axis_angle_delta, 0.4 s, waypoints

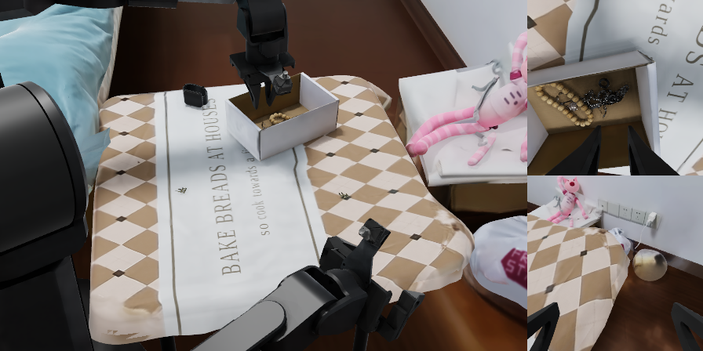R 436 -280 70, 92 0 -39, 0 -100 1, 99. L 557 148 91, 0 1 -100, -95 30 0, 24. Camera -76 -633 764, 48 59 -65, 77 -63 0

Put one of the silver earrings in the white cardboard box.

right position: 0.0 0.0 0.0; rotation: -0.36 -0.82 -0.44 0.1; gripper: 9.9
left position: -9.8 -1.5 1.5; rotation: -0.22 0.16 -0.96 2.1; gripper: 3.1
